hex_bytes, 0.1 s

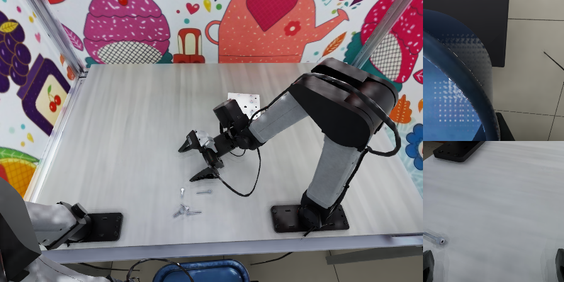R -50 573 280, -85 40 -35, -39 -2 92, 97. L -123 687 -58, 12 99 -4, -99 11 -8, 3. Camera 609, 2 85 53, 100 -3 0

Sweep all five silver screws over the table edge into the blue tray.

7D98118147F08057F20127948097FD7EF7F7800FFF
